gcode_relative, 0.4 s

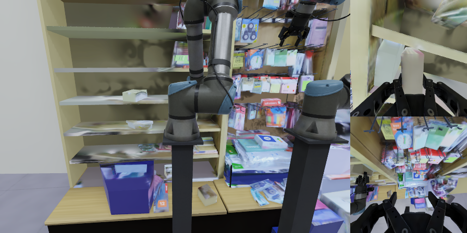R 371 -352 1025, 48 1 -88, 0 -100 0, 88. L 543 81 759, 99 8 13, -4 96 -28, 54. Camera -716 333 887, 97 -2 -25, -2 -100 0

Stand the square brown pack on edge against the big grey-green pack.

T2 G91 G1 X4.5 Y-8.0 Z-1.3 A6.3 B0.6 C-0.1 S14.8
